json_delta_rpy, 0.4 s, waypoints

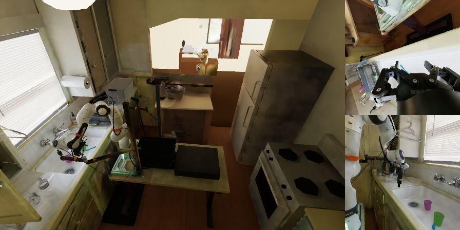R 374 132 99, -25 -57 -79, 20 76 -61, 84. Camera -690 1269 1427, 10 -81 -57, -99 -13 0

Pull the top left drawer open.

{"arm": {"position": {"x": 65.1, "y": 72.7, "z": 8.9}, "rotation": {"roll": 10.1, "pitch": -2.1, "yaw": -11.0}}}
